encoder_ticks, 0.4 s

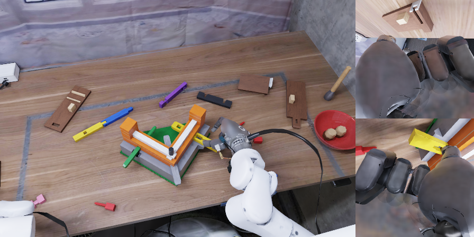R joints -62 -21 -41 -134 -72 -81 32, 469 -111 116, 36 36 -86, -67 74 4, 43, tips -34 -132 249, -33 -185 251, -8 -135 151, 11 -139 143, 32 -146 135. L joints 73 31 -11 -119 -17 65 44, 464 582 107, 71 10 -69, -15 99 -1, 26, tips -21 150 239, -20 183 240, 0 141 147, 18 145 139, 35 150 128. Camera 48 86 883, 55 -12 -83, -21 -98 0
1340,1812,1582,524,1234,1126,2408,43,-34,-132,249,-33,-185,251,-8,-135,151,11,-139,143,32,-146,135,2876,2406,1919,699,1859,2790,2547,26,-21,150,239,-20,183,240,0,141,147,18,145,139,35,150,128

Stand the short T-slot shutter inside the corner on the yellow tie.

1340,1812,1582,524,1234,1126,2408,46,-34,-132,249,-33,-184,251,-8,-135,151,11,-139,143,32,-146,135,2874,2412,1914,726,1857,2776,2536,25,-21,149,240,-20,182,240,0,141,147,18,145,138,35,150,128
